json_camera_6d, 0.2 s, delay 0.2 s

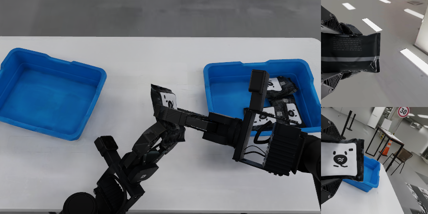R 10 9 671, -84 -25 48, 48 7 87, 67. L 24 40 659, 57 -73 -38, -59 -3 -81, 70. Camera 845, 0 -46 -89
{"right": {"position": [0.010, 0.009, 0.671], "rotation": [0.253, -0.966, -0.056, 0.480, 0.075, 0.874], "gripper": 0.067}, "left": {"position": [0.024, 0.040, 0.659], "rotation": [-0.575, -0.688, 0.444, -0.585, -0.033, -0.810], "gripper": 0.070}}

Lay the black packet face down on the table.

{"right": {"position": [0.009, 0.009, 0.671], "rotation": [0.250, -0.967, -0.052, 0.477, 0.076, 0.875], "gripper": 0.084}, "left": {"position": [0.025, 0.040, 0.658], "rotation": [-0.573, -0.690, 0.443, -0.586, -0.033, -0.810], "gripper": 0.029}}
